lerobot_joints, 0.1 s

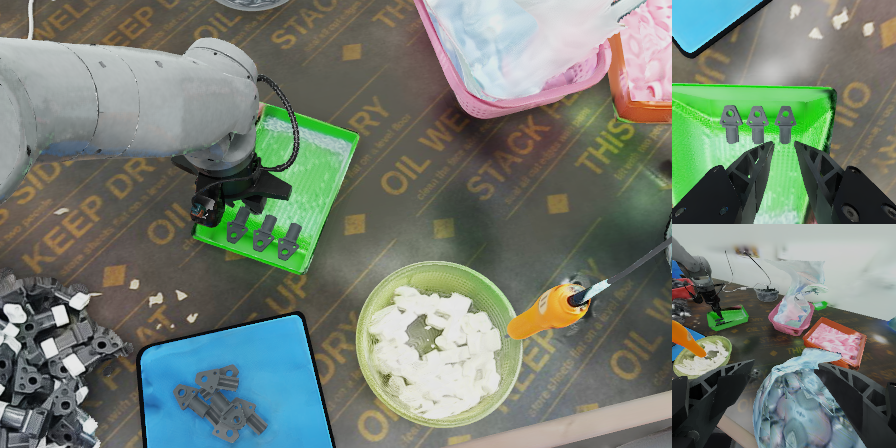R joints -146 -45 171 -101 33 26 79, 257 -508 298, 71 40 -58, 51 -86 3, 79. L joints 162 89 -114 -77 20 -38 -13, 442 72 36, 0 0 -100, 41 91 0, 24. Camera 92 -20 824, 37 -3 -93, -9 -100 0
{"right_j1.pos": -146.4, "right_j2.pos": -44.7, "right_j3.pos": 170.9, "right_j4.pos": -100.8, "right_j5.pos": 33.4, "right_j6.pos": 25.8, "right_j7.pos": 79.3, "right_grip.pos": 100, "left_j1.pos": 161.8, "left_j2.pos": 89.1, "left_j3.pos": -114.3, "left_j4.pos": -77.0, "left_j5.pos": 20.4, "left_j6.pos": -37.7, "left_j7.pos": -12.9, "left_grip.pos": 30}

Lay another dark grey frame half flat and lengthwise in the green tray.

{"right_j1.pos": -146.4, "right_j2.pos": -44.7, "right_j3.pos": 170.9, "right_j4.pos": -100.8, "right_j5.pos": 33.4, "right_j6.pos": 25.8, "right_j7.pos": 79.3, "right_grip.pos": 100, "left_j1.pos": 152.8, "left_j2.pos": 86.4, "left_j3.pos": -115.8, "left_j4.pos": -85.2, "left_j5.pos": 25.6, "left_j6.pos": -40.7, "left_j7.pos": -9.7, "left_grip.pos": 32}
